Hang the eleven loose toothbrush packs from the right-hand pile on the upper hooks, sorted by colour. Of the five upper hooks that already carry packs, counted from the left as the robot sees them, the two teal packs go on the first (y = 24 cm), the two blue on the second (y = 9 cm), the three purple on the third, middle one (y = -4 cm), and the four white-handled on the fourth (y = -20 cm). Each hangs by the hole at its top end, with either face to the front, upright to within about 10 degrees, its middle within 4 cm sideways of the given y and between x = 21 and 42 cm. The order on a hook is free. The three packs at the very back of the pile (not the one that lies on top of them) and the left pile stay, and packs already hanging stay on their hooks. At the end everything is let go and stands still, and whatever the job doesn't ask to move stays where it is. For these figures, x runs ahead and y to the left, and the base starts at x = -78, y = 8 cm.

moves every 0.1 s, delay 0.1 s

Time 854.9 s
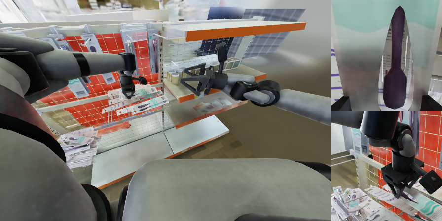C546 R516544337404495528528503596089e622545257 L443594370479597508540516410046e433518288

R499494489503496510500 L492477502512509513500
R499495489503496510500 L491472499511508514500
R499495489503495510500e501498503 L492468497511509515500
R498495488504495510500e501496505 L494465496510510516500
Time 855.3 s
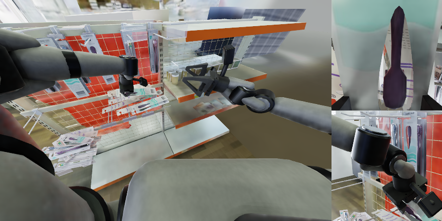C546 R517541334405480524524504597089e622547257 L441587369464590526523535409045e431513282

R497489487506495509500 L493463493509509516500
R497488487506495509500 L494462492509509516500
R498493488504496509500 L495462490508510516500
R499496489503496510500 L496462489507510516500
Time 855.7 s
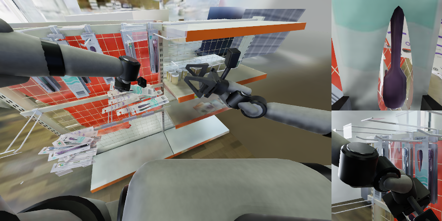C546 R516537331408466518518500598089e622546259 L439575364450577540502547412045e431505274

R499498492502497506500e500494508 L496463489507510516500
R499501496e500492505 L497465488506510517500
R498495495 L498469487505510517500
R498494494503499500500 L499470487505510516500
